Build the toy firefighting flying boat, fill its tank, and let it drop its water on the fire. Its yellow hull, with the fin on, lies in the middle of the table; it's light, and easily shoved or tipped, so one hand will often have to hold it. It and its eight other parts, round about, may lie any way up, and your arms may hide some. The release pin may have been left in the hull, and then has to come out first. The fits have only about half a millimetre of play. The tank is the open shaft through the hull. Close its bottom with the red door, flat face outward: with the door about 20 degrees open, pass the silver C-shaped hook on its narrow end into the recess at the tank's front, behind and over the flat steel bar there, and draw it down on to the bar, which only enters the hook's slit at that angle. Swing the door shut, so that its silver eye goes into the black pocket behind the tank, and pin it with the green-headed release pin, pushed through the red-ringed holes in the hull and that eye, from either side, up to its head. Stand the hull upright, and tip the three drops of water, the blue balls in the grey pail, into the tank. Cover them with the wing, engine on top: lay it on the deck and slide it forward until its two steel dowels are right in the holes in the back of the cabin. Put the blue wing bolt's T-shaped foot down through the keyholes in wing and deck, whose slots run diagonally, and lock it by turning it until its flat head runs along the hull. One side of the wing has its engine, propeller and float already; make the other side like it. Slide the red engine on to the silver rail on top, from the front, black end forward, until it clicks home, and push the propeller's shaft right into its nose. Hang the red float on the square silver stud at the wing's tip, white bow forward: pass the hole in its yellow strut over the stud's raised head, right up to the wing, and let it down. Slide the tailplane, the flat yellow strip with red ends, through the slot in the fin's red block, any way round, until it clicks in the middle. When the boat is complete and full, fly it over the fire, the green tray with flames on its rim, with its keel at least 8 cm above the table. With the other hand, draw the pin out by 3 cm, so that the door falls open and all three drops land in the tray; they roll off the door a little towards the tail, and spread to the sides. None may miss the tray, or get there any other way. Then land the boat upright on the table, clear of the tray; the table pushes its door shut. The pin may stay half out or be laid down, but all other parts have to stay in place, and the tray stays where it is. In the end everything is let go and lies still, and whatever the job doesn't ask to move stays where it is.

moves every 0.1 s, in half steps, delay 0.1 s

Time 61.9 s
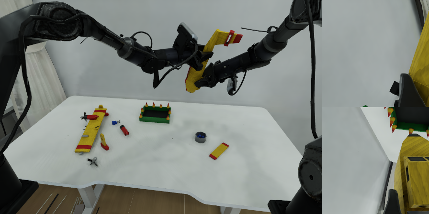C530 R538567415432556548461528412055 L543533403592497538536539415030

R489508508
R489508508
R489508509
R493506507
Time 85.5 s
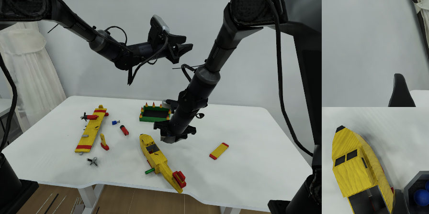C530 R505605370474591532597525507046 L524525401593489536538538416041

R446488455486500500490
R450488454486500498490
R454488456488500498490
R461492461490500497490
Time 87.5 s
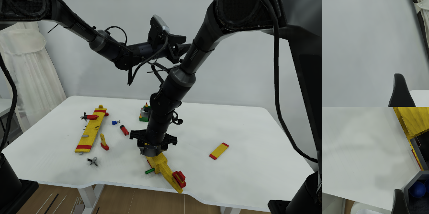C530 R490606355477596518597522503046 L524525401593489536538538416041

R496506501
hold
hold
hold
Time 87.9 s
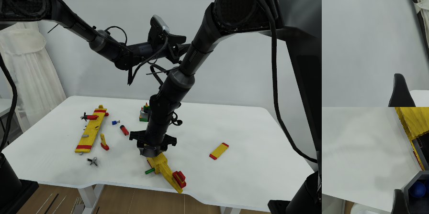C530 R490606355477596519597522504046 L524525401593489536538538416041

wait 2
R500498502492504503490
R501498504487508506490
R498498502477514511490
R502500500469520512490
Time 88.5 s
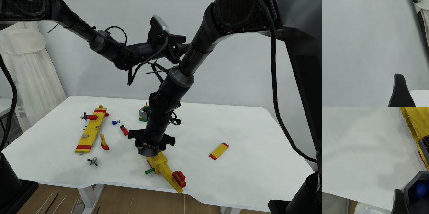C530 R488606355474595515597526500046 L524525401593489536538538416041

R502500498463522513490
R500498498460522515490
R498498498460522517490
R496496499458522518490
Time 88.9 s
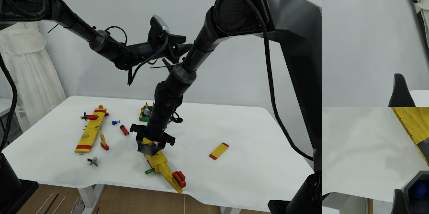C530 R488606356468595502593532482046 L524525401593489536538538416041

R496496499460520517490
R496496499462520519490
R498496498468518520490
R498496498470516520490
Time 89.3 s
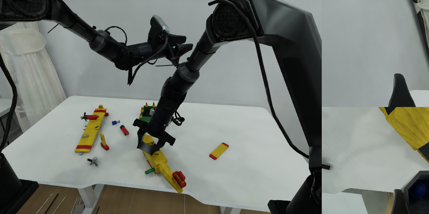C530 R487606357459590489587535464046 L524525401593489536538538416041

R496494499473516522490
R496494501473516522490
R496494501473516522490
R496492503475516521490
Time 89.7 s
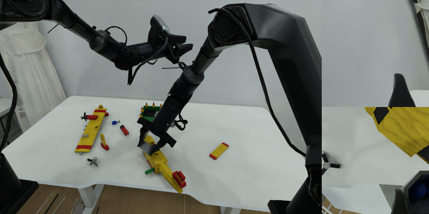C530 R487607358449584482579537452046 L524525401593489536538538416041

R496492503475516523490
R496492503475516523490
R494490503477514523490
R494488503479514523490
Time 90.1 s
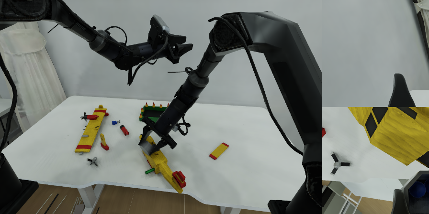C530 R487607358440576477570538440046 L524525401593489536538538416041

R496488503481512523490
R496486503483512522490
R496486503485512522490
R496486503485512522490
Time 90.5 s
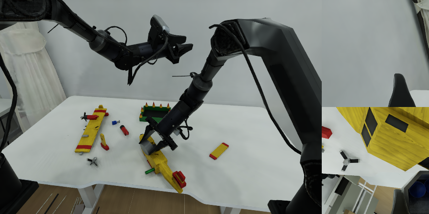C530 R487607359432569476563539432046 L524525401593489536538538416041

R498488500483512522490
R498488500483512522490
R500488500483512522490
R500486500483512524490
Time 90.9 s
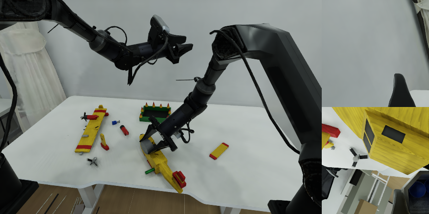C530 R487607360424561476555539426046 L524525401593489536538538416041

R500486500483512524490
R500486500483514524490
R500486498488510518490
R500488498494506513490
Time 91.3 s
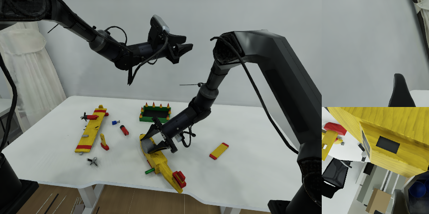C530 R487607361418553477546538420046 L524525401593489536538538416041

R499488496495502509490
R499488496495502509490
R499488496495502509490
R499488496495502507490
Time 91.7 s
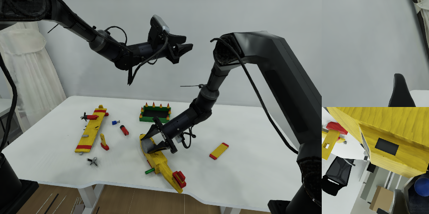C530 R486607361417551477545538419046 L524525401593489536538538416041

R499490496497502506490
R499494496
R500496498
hold
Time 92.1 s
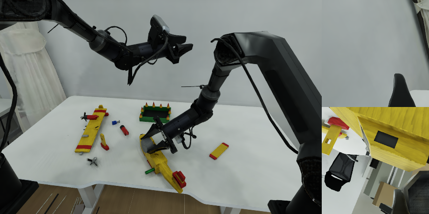C530 R486606360416549477544538418046 L524525401593489536538538416041

hold
hold
hold
hold
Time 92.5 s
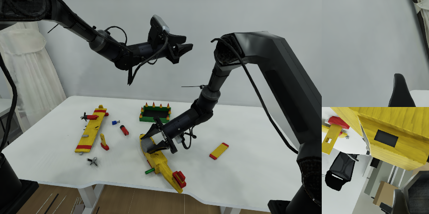C530 R486606360416549477544538418046 L524525401593489536538538416041

R500498498503496496490
R499498494505494491490
R499492492510490485490
R499488492515484478490
R497484490521480473490
R497482490522480471490
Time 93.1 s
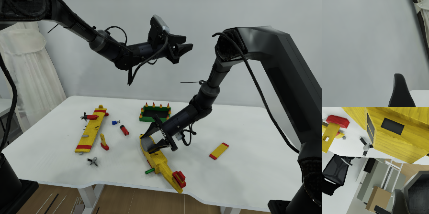C530 R487604359421556475552539424046 L524525401593489536538538416041

R501480494524480471490
R504478497524482471490
R519478506526486468490
R532476512526490468490
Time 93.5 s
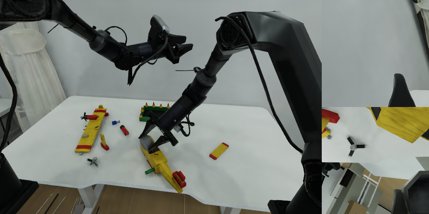C530 R487600358433570475565539435046 L524525401593489536538538416041

R551480524528494466490
R563484532528500466490
R568506542530502468490
R568522546532502470490
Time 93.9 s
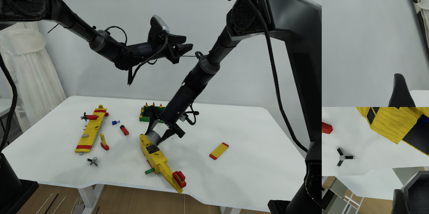C530 R496597361447583482574535442046 L524525401593489536538538416041

R569540551532502470490
R569548553535500471490
R550536544527500478490
R550538544528500480490
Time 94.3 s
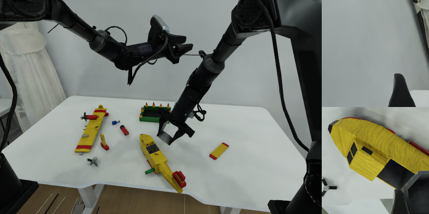C530 R506603367459591495578532447046 L524525401593489536538538416041

R556544545529498478490
R545536536524496481490
R552534540525494479490
R556536545529492478490
